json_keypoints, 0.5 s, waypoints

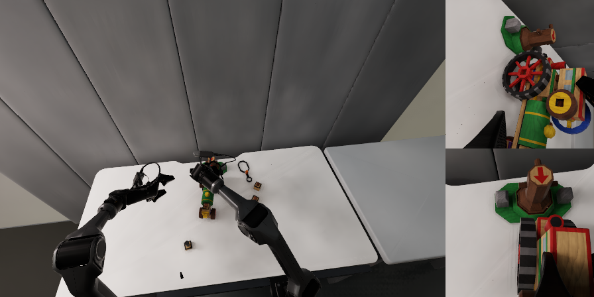R 503 -15 183, 60 -11 -79, -18 -98 0, 31. L 435 169 202, 55 -65 -53, 17 -54 83, 90. Camera -75 -47 1007, 65 -4 -76, -9 -100 -3
{"right": {"points": [430.4, -1.5, 277.9, 507.3, 9.9, 183.0, 497.9, -40.2, 183.1]}, "left": {"points": [369.3, 246.9, 265.6, 444.6, 139.9, 247.3, 425.6, 199.0, 156.1]}}

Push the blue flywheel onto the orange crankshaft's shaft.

{"right": {"points": [429.7, -0.9, 269.4, 502.9, -5.5, 173.9, 499.2, -25.2, 174.1]}, "left": {"points": [369.2, 246.9, 265.5, 444.6, 139.8, 247.6, 425.7, 199.1, 155.9]}}
